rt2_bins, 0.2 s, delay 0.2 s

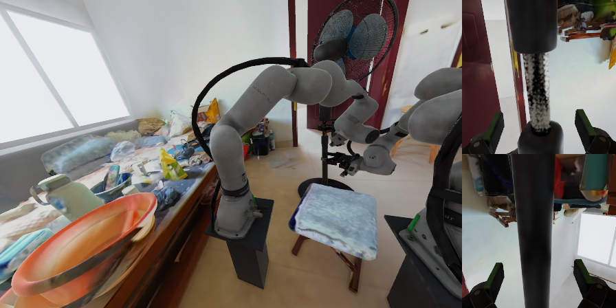R 669 -100 332, 52 85 -2, -85 52 -1, 91. L 679 -96 567, 91 42 -3, -42 91 0, 91. Camera -436 49 883, 81 45 -39, 40 -89 -20

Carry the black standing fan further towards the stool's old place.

0 128 128 128 129 128 128 0 128 128 128 128 128 128 1
